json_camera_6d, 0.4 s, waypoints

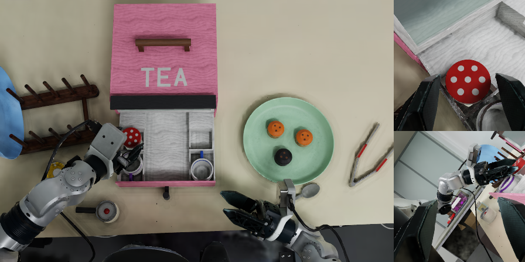R 56 134 815, -88 -44 -17, -2 -33 94, 57. L -138 15 903, 48 -44 76, 79 60 -15, 51. Camera 930, 0 -27 -96
{"right": {"position": [0.056, 0.134, 0.815], "rotation": [0.475, -0.833, -0.283, -0.016, -0.329, 0.944], "gripper": 0.057}, "left": {"position": [-0.138, 0.015, 0.903], "rotation": [0.394, -0.672, -0.628, 0.786, 0.600, -0.148], "gripper": 0.051}}

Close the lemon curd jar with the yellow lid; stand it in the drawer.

{"right": {"position": [0.056, 0.134, 0.815], "rotation": [0.474, -0.833, -0.284, -0.015, -0.330, 0.944], "gripper": 0.058}, "left": {"position": [-0.156, 0.023, 0.872], "rotation": [0.581, -0.507, -0.636, 0.620, 0.783, -0.058], "gripper": 0.058}}
